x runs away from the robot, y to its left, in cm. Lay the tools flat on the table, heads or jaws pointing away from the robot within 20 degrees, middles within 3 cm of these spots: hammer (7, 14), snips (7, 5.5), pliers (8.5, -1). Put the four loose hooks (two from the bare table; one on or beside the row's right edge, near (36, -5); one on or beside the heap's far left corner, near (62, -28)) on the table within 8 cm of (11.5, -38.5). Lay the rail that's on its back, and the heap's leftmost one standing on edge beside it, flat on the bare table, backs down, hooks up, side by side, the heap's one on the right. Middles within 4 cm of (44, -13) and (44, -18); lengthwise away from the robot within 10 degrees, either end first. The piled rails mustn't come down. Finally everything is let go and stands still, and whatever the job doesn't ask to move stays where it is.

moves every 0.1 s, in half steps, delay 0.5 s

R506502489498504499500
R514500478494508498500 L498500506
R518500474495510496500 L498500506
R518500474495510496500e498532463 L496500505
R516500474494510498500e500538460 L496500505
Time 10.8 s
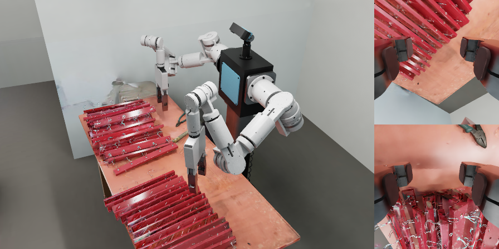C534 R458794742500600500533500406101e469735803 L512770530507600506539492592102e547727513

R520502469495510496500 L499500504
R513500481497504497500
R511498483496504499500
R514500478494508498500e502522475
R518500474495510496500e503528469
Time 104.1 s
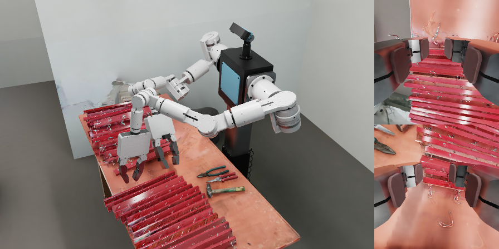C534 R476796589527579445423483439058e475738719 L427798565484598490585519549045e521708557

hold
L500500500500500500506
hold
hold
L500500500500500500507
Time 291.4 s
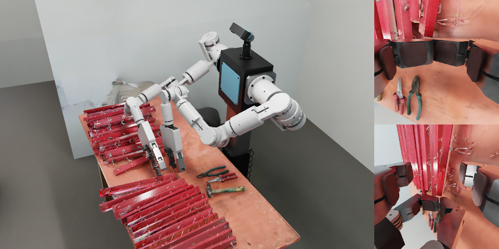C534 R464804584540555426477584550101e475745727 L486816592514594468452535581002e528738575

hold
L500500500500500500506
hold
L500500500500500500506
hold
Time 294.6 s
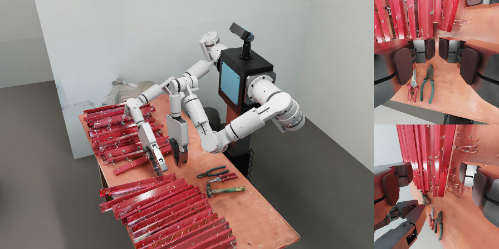C534 R466804582541555427478584550101e475744724 L490796588506598482452519586028e528736559

R505500493e496496505 L509492474506500502500
R502506501 L506496483
R501502498 L505496485504500501519e508494465
R504500495 L506494479505502504509e512492455
R503500492 L505490468505500504500
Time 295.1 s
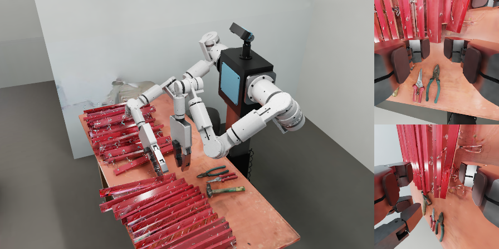C534 R467804580541554427478584550101e476743723 L493793581503599486452514587037e530737549

R503500492 L506492470506500502500
R505500493 L506492472505500504500
R505500493 L506492472505500504500
R505500493 L506492472506502502506e517494459
R503500497 L504496482e512488468
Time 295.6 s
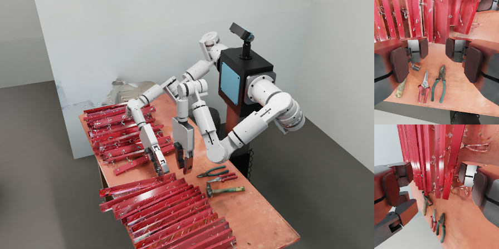C534 R468804579541554427478584550101e476742722 L496792575501599490453510588046e533737541

R501500498 L498496482501500503509
R501500496 L493494478501500503515
R501500496 L491492471
R503500497 L491492471501500503500
R503500497 L491492471503502503500e519476454
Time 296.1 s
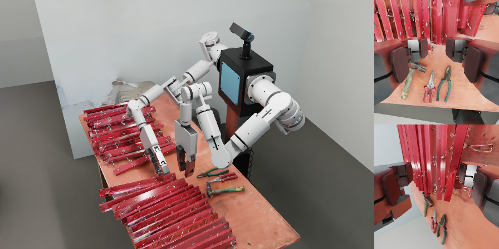C534 R469804577541554427478584550101e476742721 L497790568499600495453504588043e537737532

R503500497 L493494472e521470448
R501500496 L493492468501500504506
L496496482
R501500498 L491498484499500502507
R501500496 L483496481499500502509e499502502
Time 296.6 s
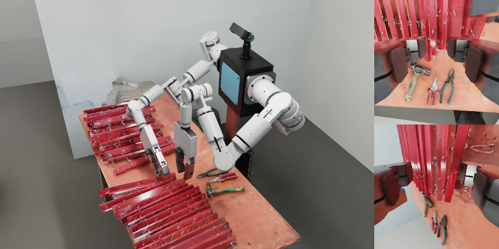C534 R469804577541555427478584550101e477741720 L495788563497600497454502589051e540734526

L480496480499500502500e497508508
R503500497e495498507 L479496482499502502505
Re495498509 L481496481
R502508501 L481496481499500502500
L480496480499500504500
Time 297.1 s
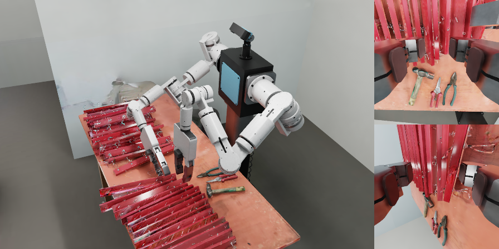C534 R470804576541555427478584550101e477741720 L493787558495600498455500589057e544728516

L488498487
L487498489499500502507
R501500498 L479498486499500502506
L476496483e493498508
L477496481497502501506e493500508
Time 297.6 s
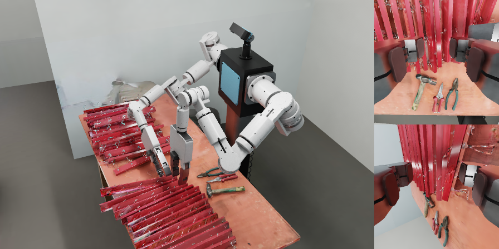C534 R471804575541554427478584550101e477740719 L488786553493600497456500590057e544728516

R501500498 L478498486
L478498484
L478496484499500502500
R501500498 L484498490
L486498491499500502508
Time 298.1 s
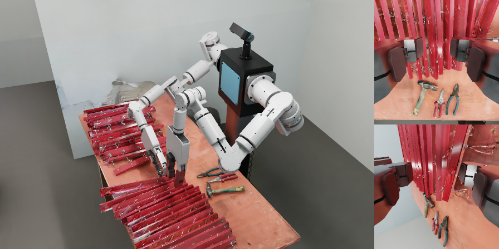C534 R471804575541554427478584550101e477740719 L483785549491600496457500590062e544727516

L485498488499500502505e495506509
R503500499 L485498488e494508511
L485498495500502500506
R501502498 L486498491
L488498491
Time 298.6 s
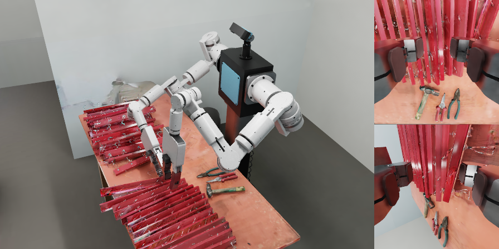C534 R470805575541555427478584550101e477740719 L478785545490599495457500591065e543725516

Re495498507 L490498492499500502500
Re495498509 L490498492e497510508
R499506502 L491498495499500502505e496512511
L492500499
L493500495
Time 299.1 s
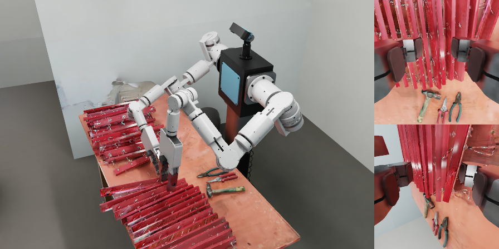C534 R471805574541555427478584550101e477740719 L475784542490599495458501591067e542725517

L493500495500500500506
L495500496
L495498496
L495498496e496510511
L495500496e495512513
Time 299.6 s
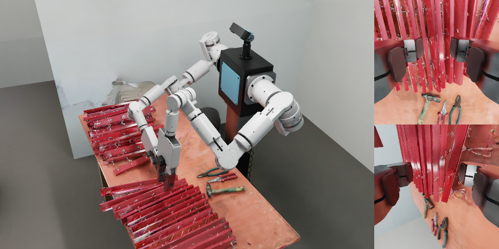C534 R471805574541555427478584550101e477740719 L472784541488599494458500591066e541726518

L496500501
L496500499
L496500499
L497500497499500502506
R503500499
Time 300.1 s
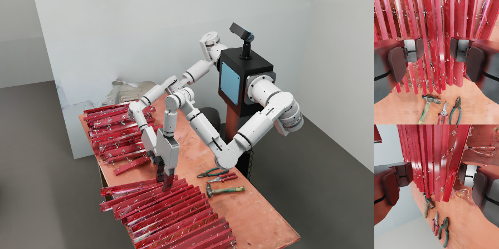C534 R472805574541554427478584550101e477739719 L470783539488599494458500591065e541726519

R503502497 Le497510509
R501504496 L500500500500500500505e495510513
R501504498 L499500504
R503504499e495500507
hold
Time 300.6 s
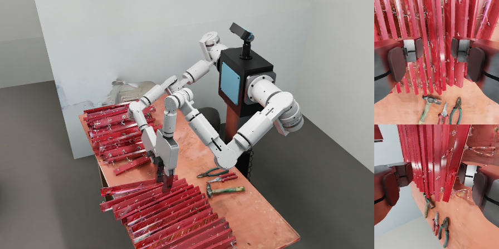C534 R472805574541554427478584550101e477739719 L470784539488599494458500591064e540726520

R499508504
L500500500500500500506
hold
hold
L500500500500500500505
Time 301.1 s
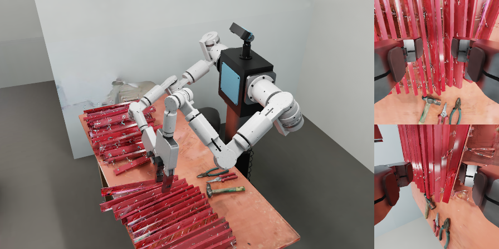C534 R472805573541554427478584549101e477739719 L469784539487599494458500591064e540727521

hold
hold
hold
hold
L500500500500500500505
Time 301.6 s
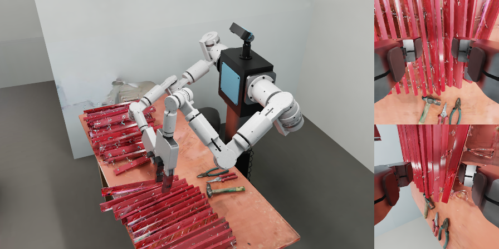C534 R472805573541554427478584550100e477739719 L469783539487599494458500591066e540728521

hold
hold
L500500500500500500506
hold
hold
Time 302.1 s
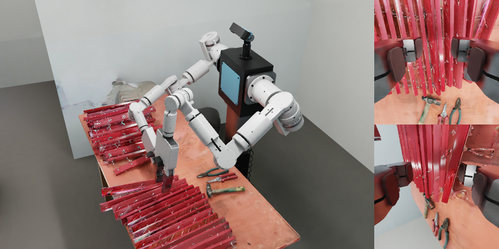C534 R472805573541554427478584550100e477739718 L469784539487599494458500591067e540728521

L500500500500500500505
hold
hold
hold
hold
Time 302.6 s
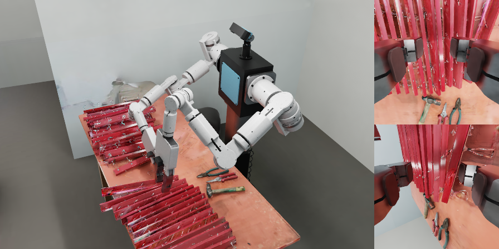C534 R472805573541554427478584550100e477739718 L469784539487599494458500591066e540728521

L500500500500500500505
hold
hold
L500500500500500500506
hold
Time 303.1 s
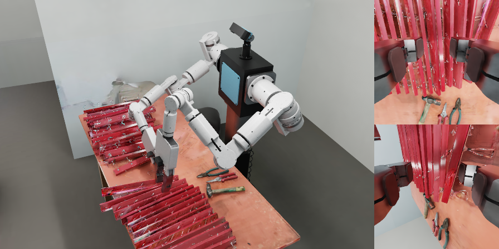C534 R472805573541554427478584550100e477739718 L469784539487599494458500591065e540728521

hold
L500500500500500500505
hold
hold
hold
